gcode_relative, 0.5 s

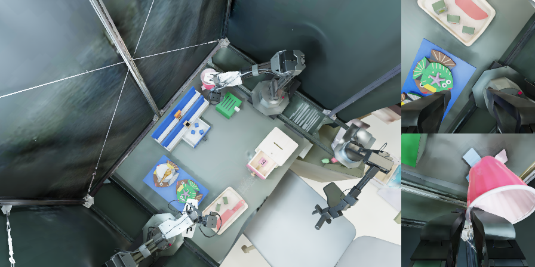R 282 -348 117, 26 -30 -92, 88 47 10, 3. L -44 296 232, -1 0 -100, -51 86 0, 52. Camera -40 195 1511, 14 -17 -97, -78 -62 -1

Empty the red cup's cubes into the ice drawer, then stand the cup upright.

T1 G91 G1 X0.1 Y-0.7 Z-9.4 A-0.7 B0.2 C-0.1 S0.0
T2 G91 G1 X0.0 Y0.0 Z0.0 A0.0 B0.0 C0.0 S52.3
